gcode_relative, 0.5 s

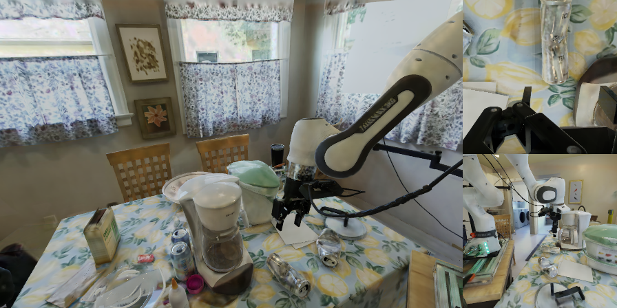R 450 -13 177, 5 23 -97, 37 90 23, 73. Camera 230 476 639, 63 -69 -36, -75 -65 -6

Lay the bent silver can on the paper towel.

G91 G1 X-20.2 Y47.1 Z-19.0 A-5.5 B3.0 C2.6 S73.5
